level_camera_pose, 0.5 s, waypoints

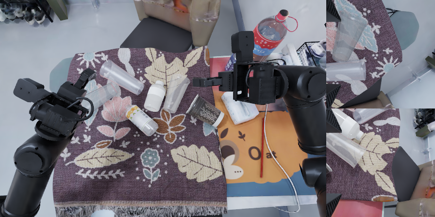R 153 588 322, -35 81 47, 93 24 27, 108. L -269 584 278, -9 81 59, 53 -46 71, 108. Camera 761, 0 94 33, 100 0 0
R538647330465581547593524527108 L433646320491581559553454571108

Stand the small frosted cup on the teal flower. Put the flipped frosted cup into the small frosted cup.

R526656333474593525596527500108 L425655320490594532503469595108
